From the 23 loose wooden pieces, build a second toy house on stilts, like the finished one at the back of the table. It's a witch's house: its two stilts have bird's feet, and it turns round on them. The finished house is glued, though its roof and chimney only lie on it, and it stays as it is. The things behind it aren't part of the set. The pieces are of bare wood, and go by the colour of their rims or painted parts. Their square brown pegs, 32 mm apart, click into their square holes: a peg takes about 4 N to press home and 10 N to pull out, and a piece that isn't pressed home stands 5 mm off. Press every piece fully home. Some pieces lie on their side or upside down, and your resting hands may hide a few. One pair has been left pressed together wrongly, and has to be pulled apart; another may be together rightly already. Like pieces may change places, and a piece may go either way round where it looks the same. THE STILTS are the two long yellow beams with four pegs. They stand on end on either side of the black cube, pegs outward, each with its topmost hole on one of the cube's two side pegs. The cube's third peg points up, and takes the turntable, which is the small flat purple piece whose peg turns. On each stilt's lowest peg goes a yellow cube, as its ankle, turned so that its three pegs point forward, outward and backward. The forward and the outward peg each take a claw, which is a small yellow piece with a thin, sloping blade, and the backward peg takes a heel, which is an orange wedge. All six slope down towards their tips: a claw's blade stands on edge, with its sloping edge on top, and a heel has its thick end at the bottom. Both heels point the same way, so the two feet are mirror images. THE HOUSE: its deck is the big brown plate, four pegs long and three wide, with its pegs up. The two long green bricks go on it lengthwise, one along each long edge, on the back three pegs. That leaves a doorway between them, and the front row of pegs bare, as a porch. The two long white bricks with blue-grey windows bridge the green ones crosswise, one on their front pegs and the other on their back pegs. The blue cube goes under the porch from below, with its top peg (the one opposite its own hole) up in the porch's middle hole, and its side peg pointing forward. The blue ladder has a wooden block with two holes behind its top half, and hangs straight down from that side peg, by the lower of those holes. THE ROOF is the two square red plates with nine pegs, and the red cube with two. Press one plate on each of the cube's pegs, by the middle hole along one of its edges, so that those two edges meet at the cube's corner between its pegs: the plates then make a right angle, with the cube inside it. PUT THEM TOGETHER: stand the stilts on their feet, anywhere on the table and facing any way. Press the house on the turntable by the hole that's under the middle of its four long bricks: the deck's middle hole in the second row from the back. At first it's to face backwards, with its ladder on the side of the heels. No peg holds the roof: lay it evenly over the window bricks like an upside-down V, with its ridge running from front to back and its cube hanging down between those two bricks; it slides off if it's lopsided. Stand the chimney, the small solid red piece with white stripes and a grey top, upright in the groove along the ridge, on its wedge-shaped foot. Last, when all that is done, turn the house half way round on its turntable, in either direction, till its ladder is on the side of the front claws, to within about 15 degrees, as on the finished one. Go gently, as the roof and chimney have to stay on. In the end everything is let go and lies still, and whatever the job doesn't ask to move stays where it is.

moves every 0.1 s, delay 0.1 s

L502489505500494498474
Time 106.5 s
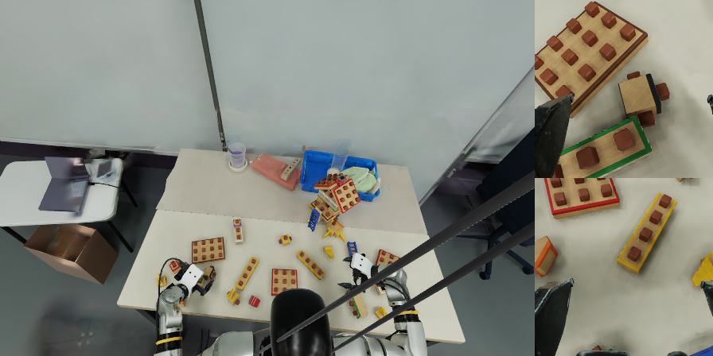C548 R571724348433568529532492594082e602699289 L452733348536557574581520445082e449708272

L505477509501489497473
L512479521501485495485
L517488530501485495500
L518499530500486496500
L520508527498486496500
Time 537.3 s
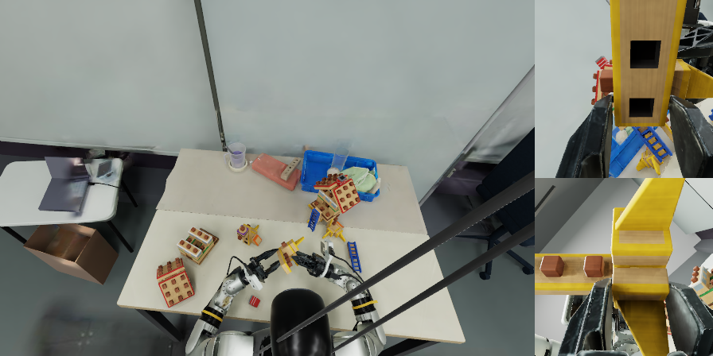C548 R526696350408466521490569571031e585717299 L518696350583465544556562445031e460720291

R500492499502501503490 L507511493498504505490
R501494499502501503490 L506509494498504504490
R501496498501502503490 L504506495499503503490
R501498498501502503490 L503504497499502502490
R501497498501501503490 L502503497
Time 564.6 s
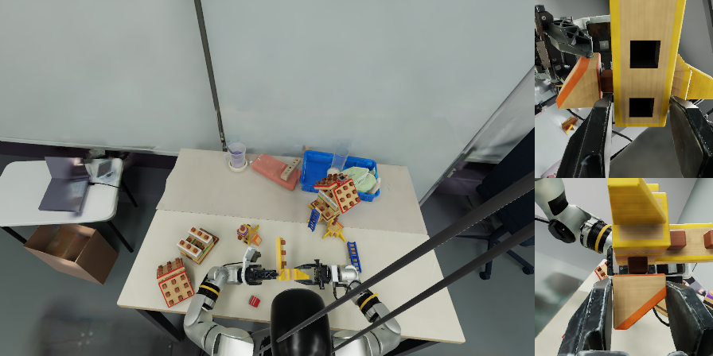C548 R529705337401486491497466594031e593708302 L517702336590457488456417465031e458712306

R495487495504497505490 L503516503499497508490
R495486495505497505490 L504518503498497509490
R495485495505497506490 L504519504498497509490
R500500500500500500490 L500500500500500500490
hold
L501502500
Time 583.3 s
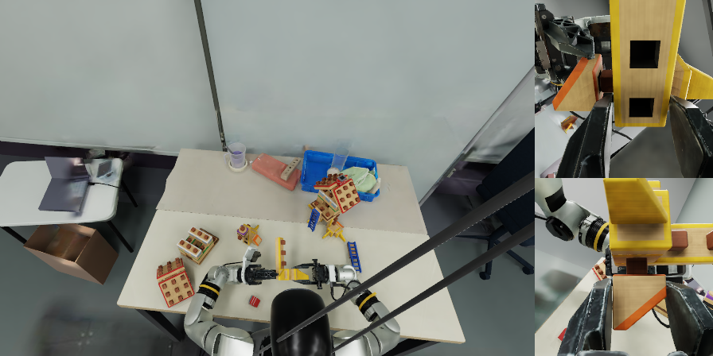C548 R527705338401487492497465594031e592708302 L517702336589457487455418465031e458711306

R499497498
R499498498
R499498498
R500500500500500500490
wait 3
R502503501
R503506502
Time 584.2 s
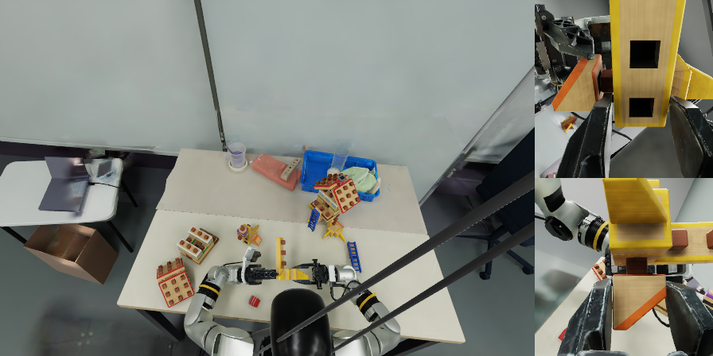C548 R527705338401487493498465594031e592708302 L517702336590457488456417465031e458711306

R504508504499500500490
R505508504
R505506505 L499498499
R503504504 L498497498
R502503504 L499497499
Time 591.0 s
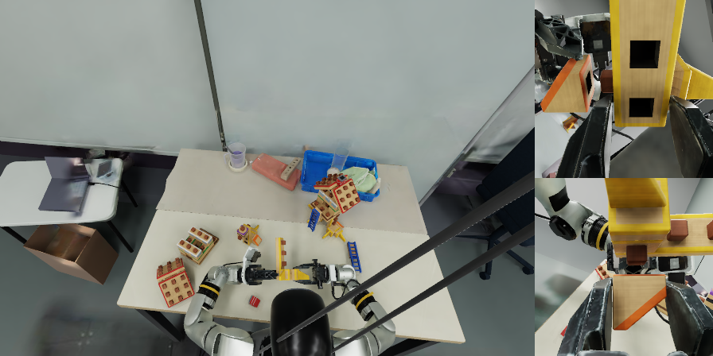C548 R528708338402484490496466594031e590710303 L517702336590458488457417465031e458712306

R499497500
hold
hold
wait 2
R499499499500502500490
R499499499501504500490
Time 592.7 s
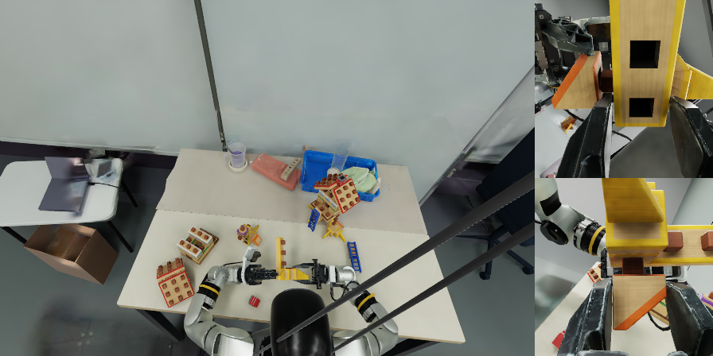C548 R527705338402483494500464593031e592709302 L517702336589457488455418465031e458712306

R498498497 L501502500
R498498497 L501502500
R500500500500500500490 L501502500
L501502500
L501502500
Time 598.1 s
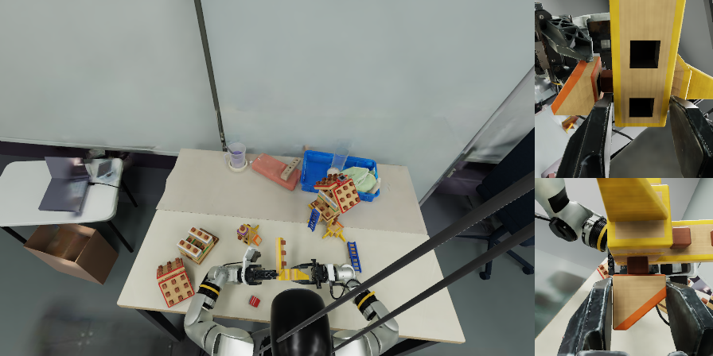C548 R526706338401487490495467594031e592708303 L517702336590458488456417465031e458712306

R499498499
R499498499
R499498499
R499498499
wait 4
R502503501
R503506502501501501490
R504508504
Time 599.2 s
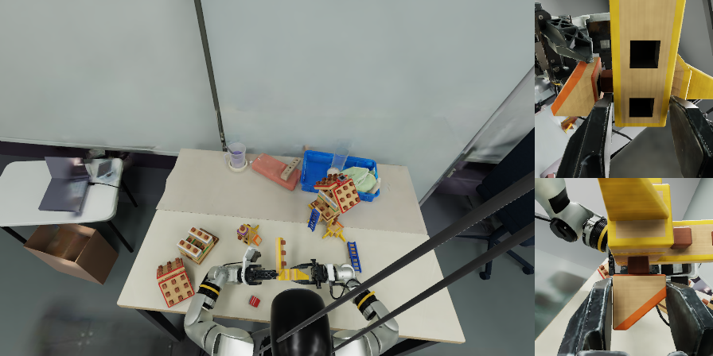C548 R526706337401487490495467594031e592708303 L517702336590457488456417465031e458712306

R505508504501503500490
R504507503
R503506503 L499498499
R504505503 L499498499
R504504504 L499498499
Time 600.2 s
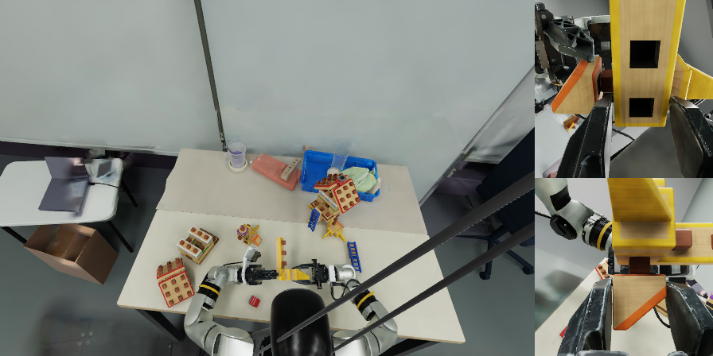C548 R527706337401487490495464593031e591709303 L517702336590458488457417465031e458712306

R502502503
R503502503
R503502503
R503502503
R502502503
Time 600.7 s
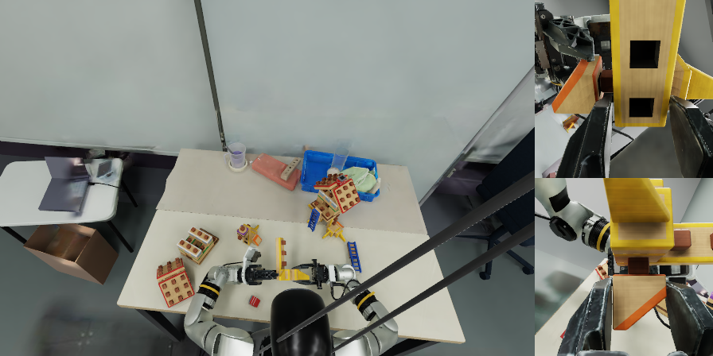C548 R527706337401486490496465593031e591709303 L517702336590458488457417465031e458712306

R502502502
R501502502
R501502501
hold
hold
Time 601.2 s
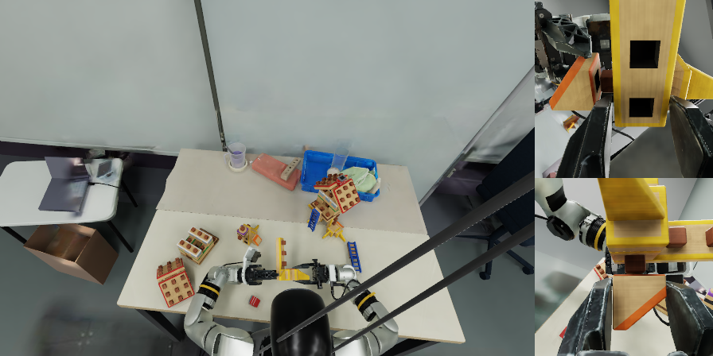C548 R527706338401486492497466594031e592709303 L517702336590458488457417465031e458712306

hold
R501501500501499500490
R502501500501499501490
R502499500
R502497500
R502497499
R502498499
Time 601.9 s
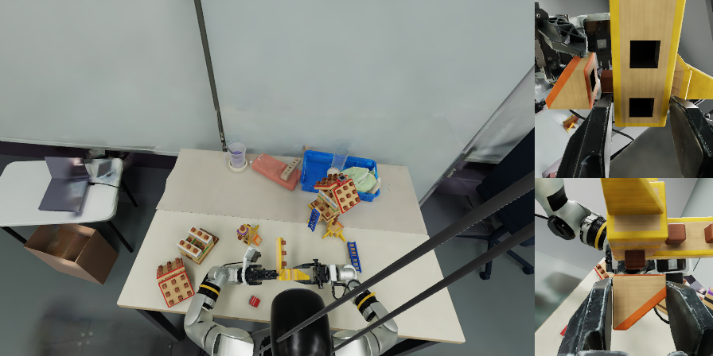C548 R528707338401486491497466594031e591709303 L517702336590458488457417465031e458712306

R502498499
R501498499
hold
hold
R500498499
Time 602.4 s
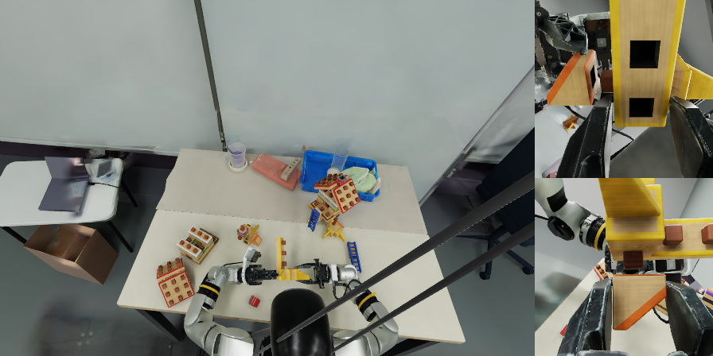C548 R529706338401486491497466594031e592709302 L517702336590458488457417465031e458712306

R499498498
R499497498
R498497499
R498497499
R498498499
R498498499
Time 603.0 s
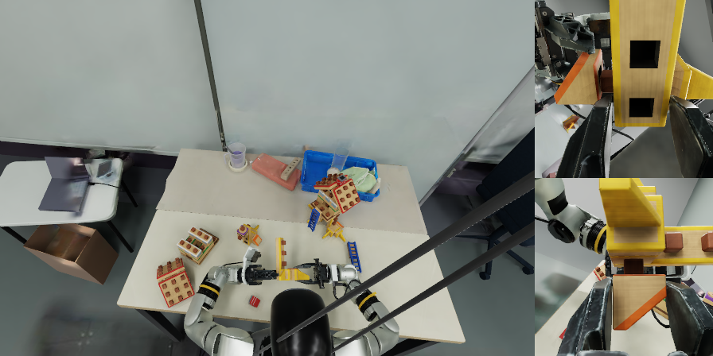C548 R529705338402485491497465594031e592708302 L517702336590458488457417465031e458712306

R498498498
R498498498
R498499499
R498500499
R498500499
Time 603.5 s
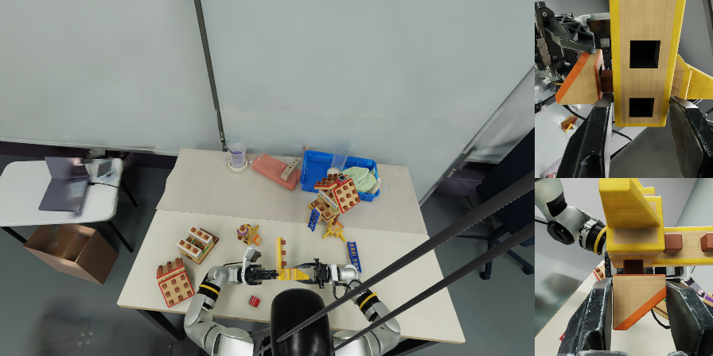C548 R528704338401485492497466594031e593708302 L517702336589457488456417465031e458712306

R498500499
R498500499
hold
hold
hold
R501502501
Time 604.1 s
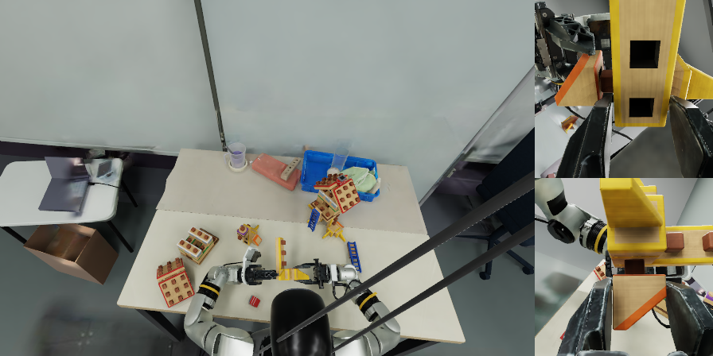C548 R528705338401486491497466594031e592708302 L517702336590457488456417465031e458712306

R503505502
R504508504
R505508505500501499490
R506508506 L499498500
R505506505 L499498499
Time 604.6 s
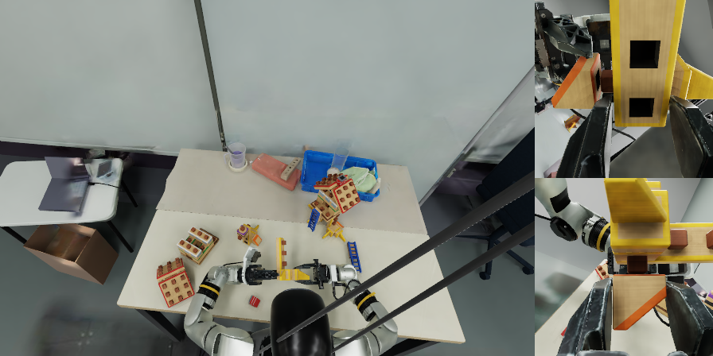C548 R529707338402486490496465593031e591709303 L518703336590459488458417465031e458712306

R504503504
R503502503
R501502502
R500502502
R499502502
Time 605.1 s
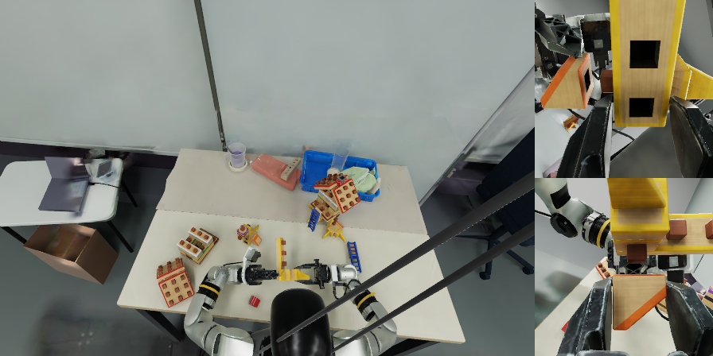C548 R529708338402486490496465594031e591709303 L517702336590458488457417465031e458712306

R499503501
R499504501
R500503501
R501503501
R501503501
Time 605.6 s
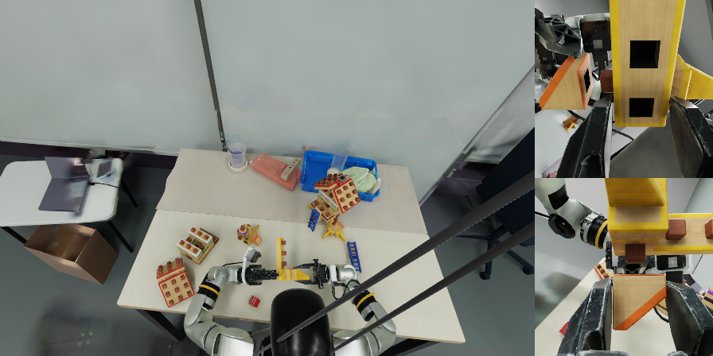C548 R529708338402485491496465594031e590710303 L517702336590458488457417465031e458712306

R501503501
R501503501
R501502501
hold
hold
hold
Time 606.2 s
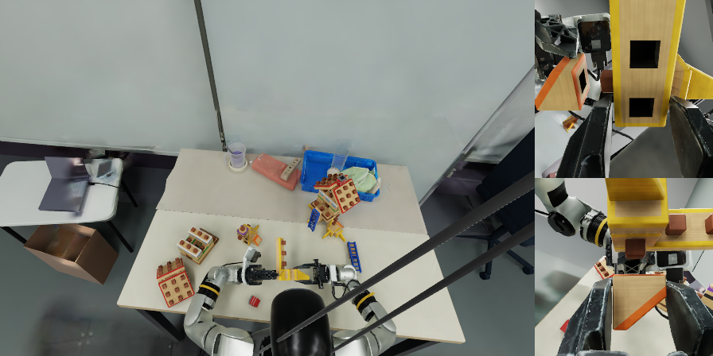C548 R529708339401486491496465594031e591710303 L517702336590458488457417465031e458712306

R499497498
R497493496500499502490
R497493495
R498497497
R499498499
hold
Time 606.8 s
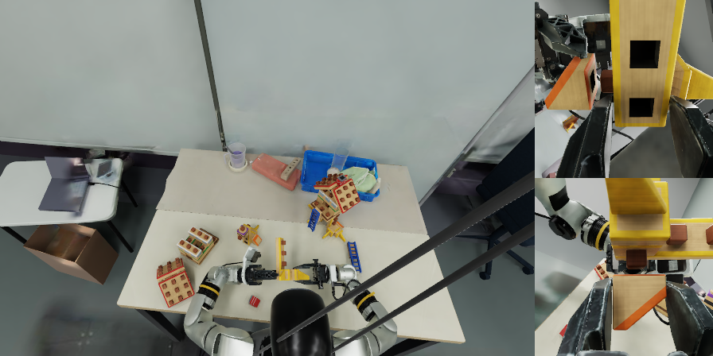C548 R528707338402485490496464593031e591709303 L517702336590458488457417465031e458712306

hold
R499497498
R499496498
R499497498
R499498499
R499498499
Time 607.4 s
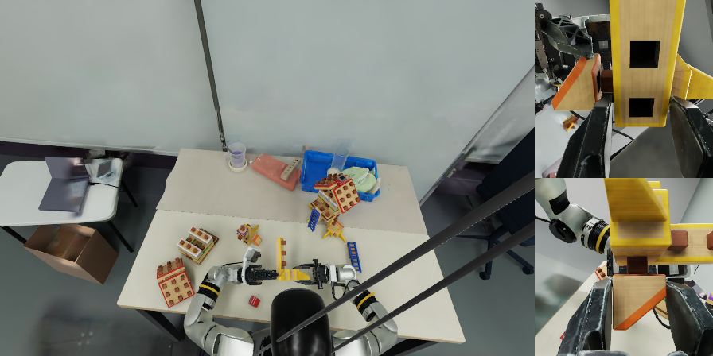C548 R528706337402484490496465594031e591709303 L517702336590458488457417465031e458712306

R499498499
R499498499
R499497499
R499497498
R499497498
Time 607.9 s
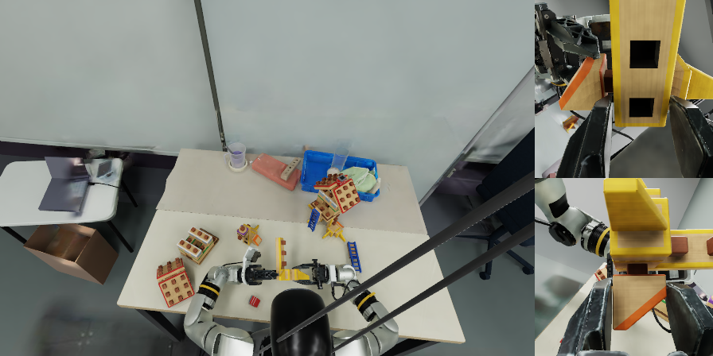C548 R527705337402484490496465594031e592709302 L517702336590458488457417465031e458712306

R498497498501500501490 L500502501500499501490
R498496499 L500503501
R498496499502499502490 L501505501499499502490
R498495498502499502490 L501506501499499503490
R498493497502499502490 L501506502499499503490
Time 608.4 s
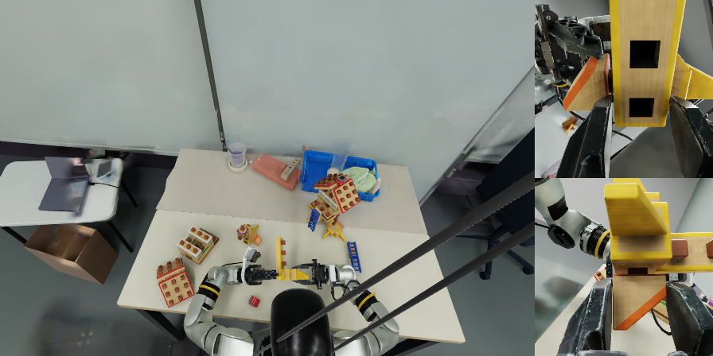C548 R527704337402483490497465594031e592708302 L517702336590457488456417465031e458712306

R497492497 L502506502499499503490
R497491497502499502490 L502507502499499504490
R497491497503498503490 L502509502499498505490
R497491497503498503490 L503511502499498506490
R497490497503498503490 L502511503499498506490
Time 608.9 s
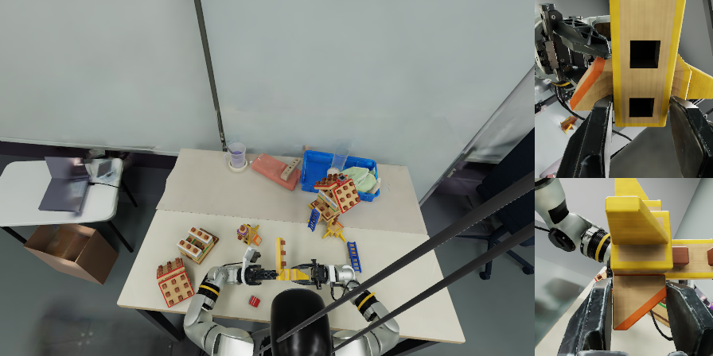C548 R526703336402483490496465594031e592708302 L517702336590457488456417466031e458712306

R497489497504498504490 L503513503499498506490
R496487497504498504490 L503514504499498507490
R496486497505498505490 L504515504499497507490
R496485496505498505490 L504517504498497508490
R496485495505497506490 L505519504498497509490
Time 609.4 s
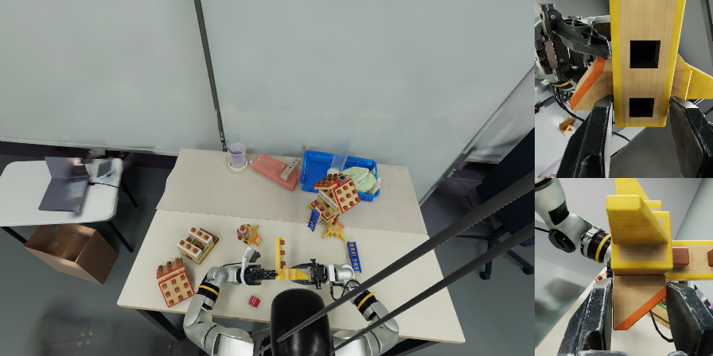C548 R526703336402483489496465594031e592708303 L517702336589456489455417466031e458712306

R495483495506497506490 L505520505498497510490
R500500500500500500490 L500500500500500500490
R500500500 L500500500
hold
R499498499 L501503501
R499498499 L501503501
R500499500500500499490 L501502501
R501500500498501496490
R501502501498501496490 L500499500501500500490
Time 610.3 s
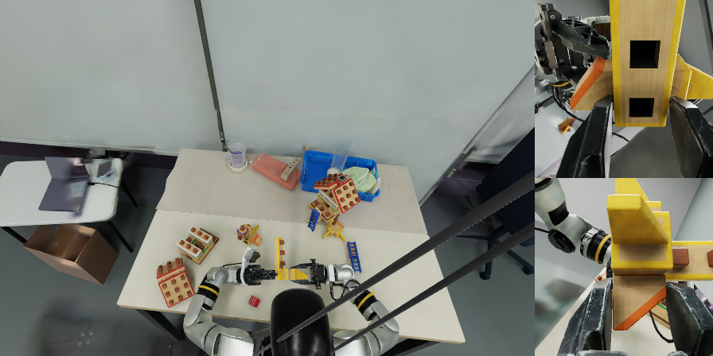C548 R526702336402484489496466594031e592708303 L516702336589456489455417466031e458712306

R501503502498501497490 L500497500
R501503502 L500498500
R501503502 L500498500
R501503502 L500498500
R501503502 L500498500
R501503502 L500498500
R501503502 L500498500
R501502501 L500498500
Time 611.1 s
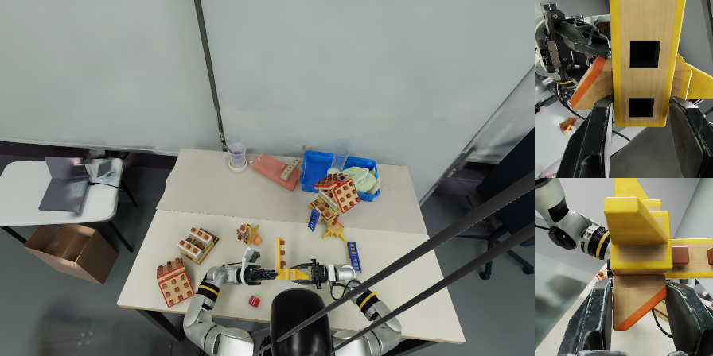C548 R526703336402486490496467594031e593707302 L517702336590457489456417466031e458712306

R501502501 L500498500
L499498500
L499498500
L499498500
L499498500
L499498500
hold
R499498500500500501520 L500501500
R498496498501499501520 L500503501499500500490
R509497499502499502516 L501504501
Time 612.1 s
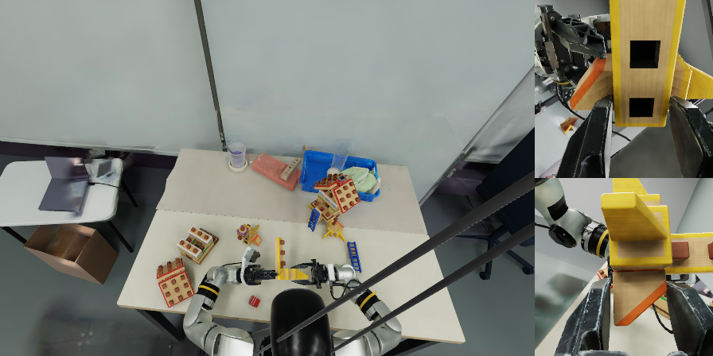C548 R526703337401487491495468595040e593707302 L516701336589456488455418465031e458711306

R520497499503499502500 L503509501498499504490
R521495503496500504500 L503508501498499504490
R515493503489499504500 L503507500498499503490
R507491503484498505500 L492507499499500503490
R505492504481498504500 L481507499
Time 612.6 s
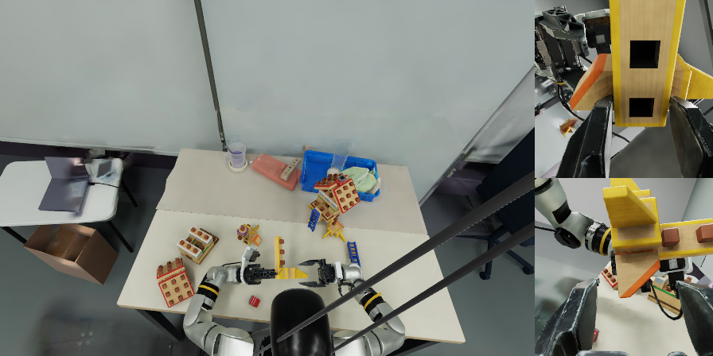C548 R532703338401485491495477597049e595705301 L516701336589456489455418465031e457711305

R501491502480497505500 L484513497505496507490
R500490502480496505500 L492520495510492511490
R499489503481496505500 L501521492515491513490
R499490503481497504500 L504519493517491514490
R499490503480497504500 L506519493517490514490
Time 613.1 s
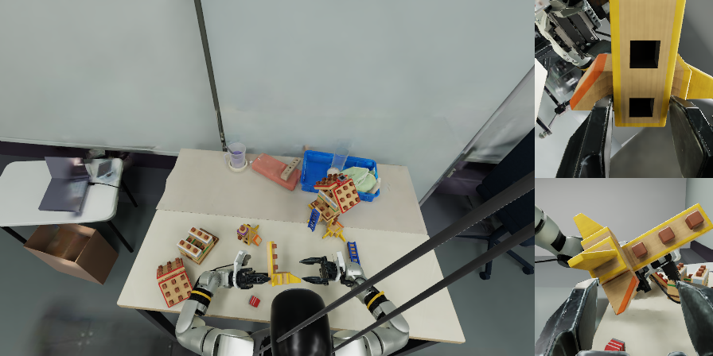C548 R534701340402479494493508599049e596702301 L511706334593466491466419453031e453710300

R499490503480497504500 L506520494517490514490
R499489504481497504500 L508518495518490514490
R499490504481498504500 L510518496517490515490
R498490503482498504500 L513515498517490515490
R498491503484498504500 L515512500517490514490
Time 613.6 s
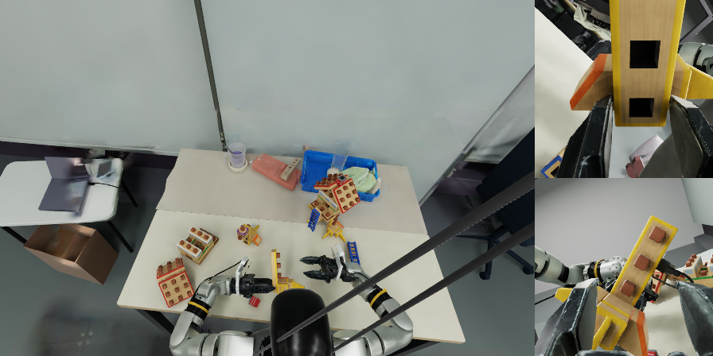C548 R534699342403476499490538592049e598699302 L515712331599485498488429431031e451711293

R498492502491498503500 L510509501512493510490
R499494501496499503500 L509507502510493508490
R499495500 L509506503509493508490
R499495500 L510506503509493508490
R499496500 L507505502507495507490
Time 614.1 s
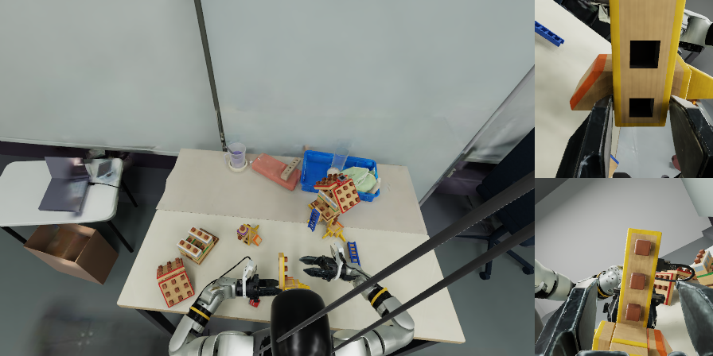C548 R534698343404474501487550586049e598697302 L519714331600497506503442419031e451712290

R499496500 L507505502506495506490
R499496500 L507506503507495507490
R499497500 L508506503508494507490
R500498500e499505498 L507506502506495506490
Re499505498 L505504501503497504490
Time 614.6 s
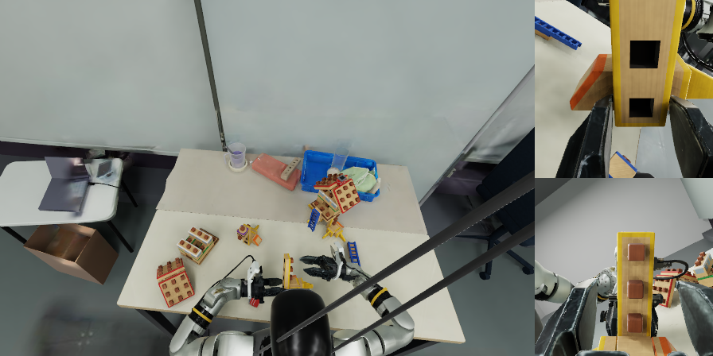C548 R534697343404472501487549586049e598698302 L523715332599504512513452413031e452712290

L502505500501498503490
L501505500
L500505500
L500506501
L500506501
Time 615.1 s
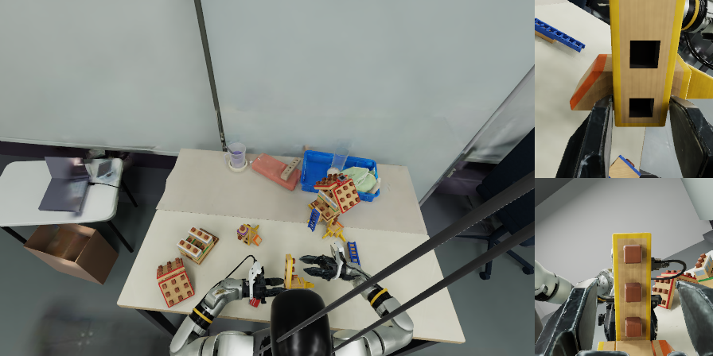C548 R534697343404472501487548587049e598698302 L523714332599506513515454412031e452712290

L500505500
L500503500
hold
hold
hold
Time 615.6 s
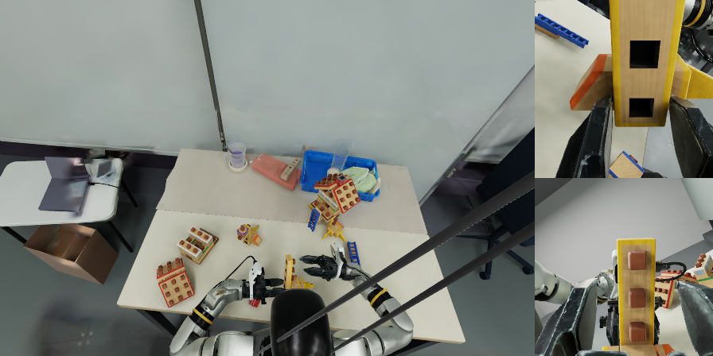C548 R534697343404472501487548587049e598699302 L523716332599507514516454413031e452713290

R492497501501500501500
R485495502502500502500
R487494501
R488495500
R488496499
R486495499
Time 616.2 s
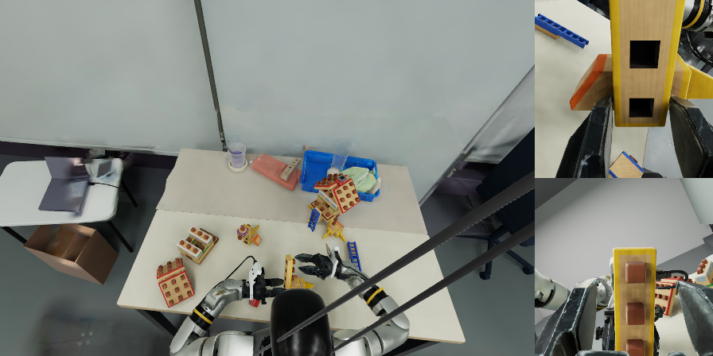C548 R529695344404471501486547587049e596700304 L523716332599507514516454413031e452713290

R491497499
R492497499
R492497499
R491497499
R493498499
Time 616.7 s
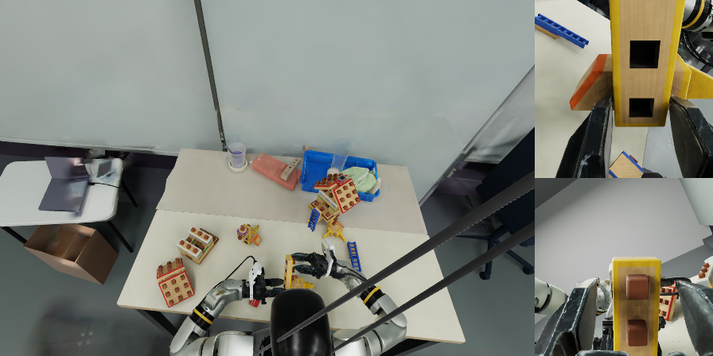C548 R526694344404471501487547587049e595701305 L523716332599507514516454413031e452713290

R493498499
R493498498
R494498498e496505501
R496498498e497505501
R498498499501499500460
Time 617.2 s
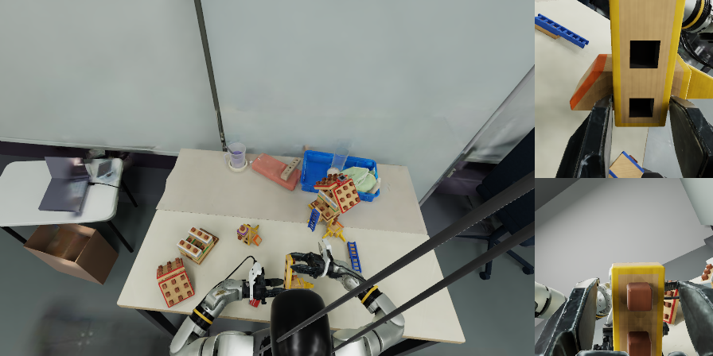C548 R523693343405470501486547587049e594702306 L523716332599507514516454413031e452713290

R499499500500499500460
R499499499500499501465
R499500499500500501470
R499499499500500500470
R499499499500500500470
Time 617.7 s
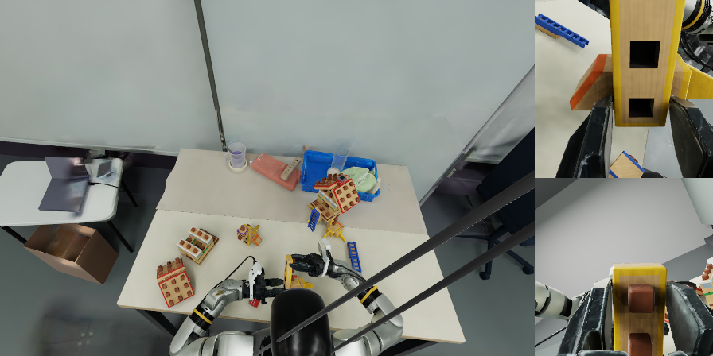C548 R523693343404471500486547587031e594703306 L523716332599507515516454413031e452713290

hold
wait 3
L500499499499500499519
L499499499499500498519
L489498498499500498516
L478498497
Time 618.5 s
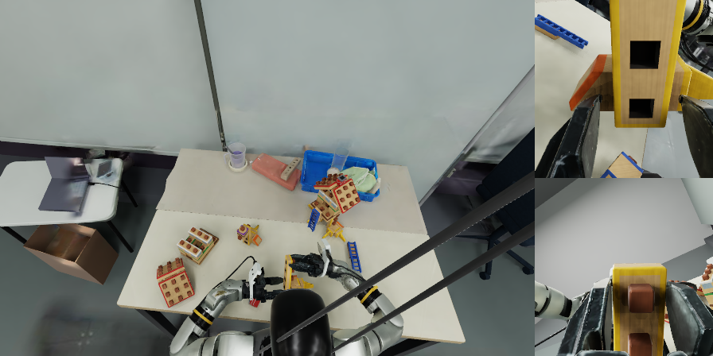C548 R523693343404471500486547587031e594703306 L523716332599506514515454413047e451712289

L469497510500495506507
L467494521500491511507
L478494519500493509500
L479494522499491509500
L477495528499490512500
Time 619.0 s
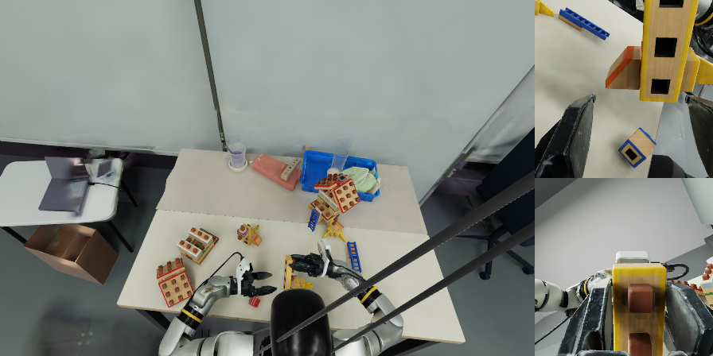C548 R523693343404471500486547587031e594703306 L513714336597516521526455414054e447705288

L480496523499491510500
L480496525499491511500
L477496529499489513500
L480496524499491511500
L479497524498490510500
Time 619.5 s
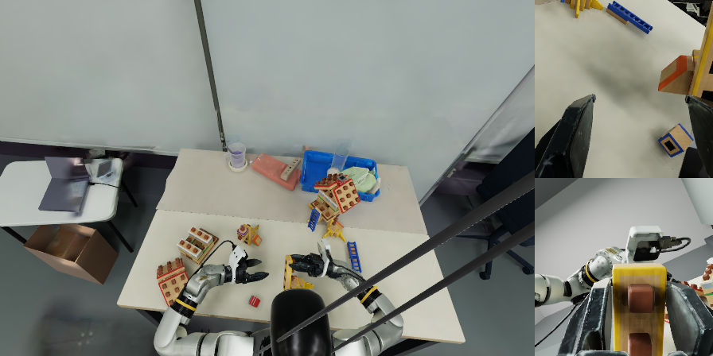C548 R523693343404471500486547587031e594703306 L505713346589532532543462419054e444699293

L475496529499488512500
L479496524499490511500
L478498524498490511500
L475498528498489513500
L478497524499491511500
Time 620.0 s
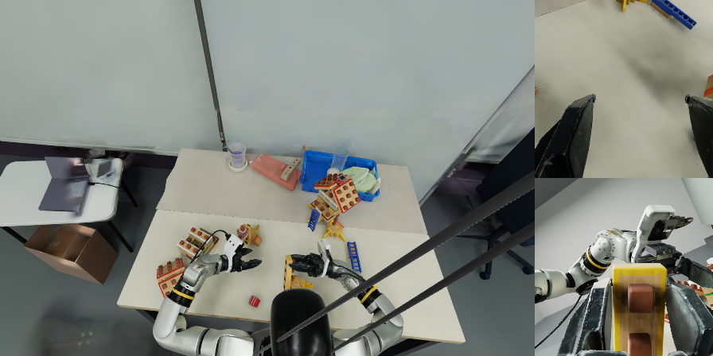C548 R523693343404471500486547587031e594703306 L497710356578545543559469425054e444693298

L475500524498489512500
L472500529498488515500
L476498525499490512500
L475504525498489513500
L477504526498489512500
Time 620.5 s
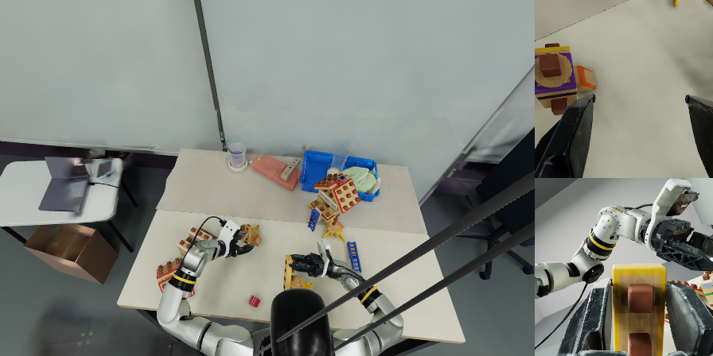C548 R523693343404471500486547587031e594703306 L490709367564558551572480433054e446688306

L479500526500489512500
L482507521499489511500
L488509519499491510500
L491507519500492508500
L490505517500493507500
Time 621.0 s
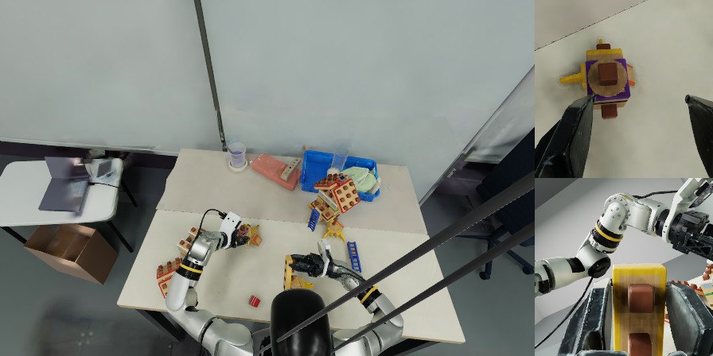C548 R523693343404471500486547587031e594703306 L485711376548567556581490442054e450686313

L490503513500494506500
L493501510501495505500
L496502508501495505500
L498502508501495504500
L499502508501496504500
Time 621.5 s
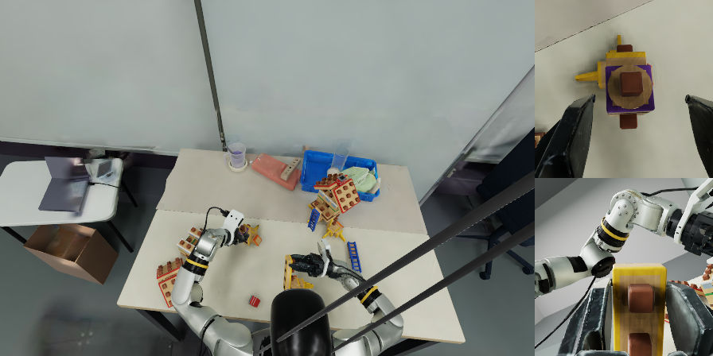C548 R523693343404471500486547587031e594703306 L485715380540571558584496447054e453687316

L497500508501496504500
L496498506502497503500
L495496505502497502500
L496495504
L497495503
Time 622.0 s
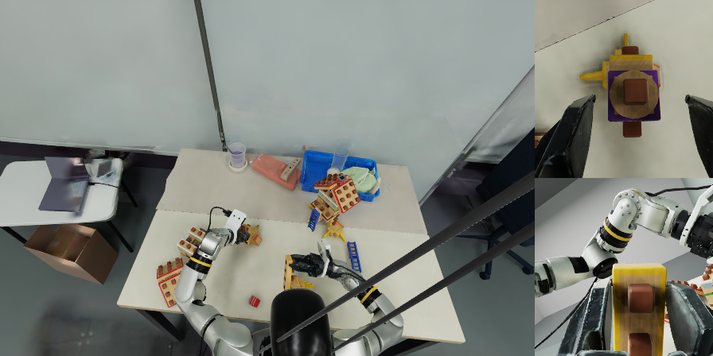C548 R523693343404471500486547587031e594703306 L485717381536573559586499449054e454688318

L497495503
L497494502
L497495502
L498496502
L498497502
